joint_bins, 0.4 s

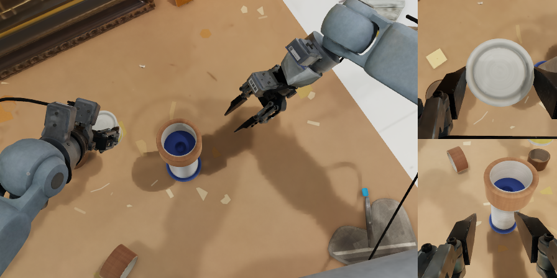R joints -13 45 -39 77 25 2 -68, 430 -64 270, -18 73 -65, 97 25 1, 42. L joints 35 -29 23 -107 -71 42 -15, 491 205 254, 49 -27 -83, -49 -87 0, 61. Camera 112 67 1190, 30 -7 -95, -24 -97 0

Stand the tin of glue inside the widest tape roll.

130 121 126 125 132 132 128 105 99 127 157 112 103 128 103 52
